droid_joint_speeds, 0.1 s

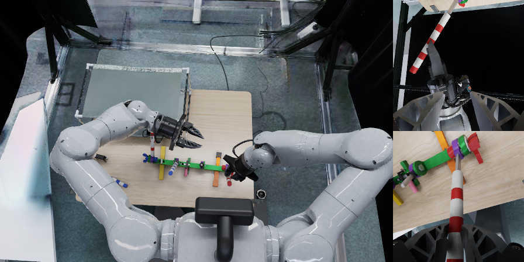R joints 28 -53 -57 -123 -161 6 -30, 251 -60 188, -15 37 -92, -49 -83 -25, 16. L joints -12 -45 51 -84 94 33 64, 360 61 285, -25 -92 -29, 97 -25 -4, 30. Camera -23 53 1304, 38 2 -92, 5 -100 0

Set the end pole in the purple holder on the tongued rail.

[-0.03, -0.03, -0.01, 0.04, -0.01, 0.01, 0.03, 0.99, 0.00, 0.00, 0.00, 0.00, 0.00, 0.00, 0.00, 0.62]
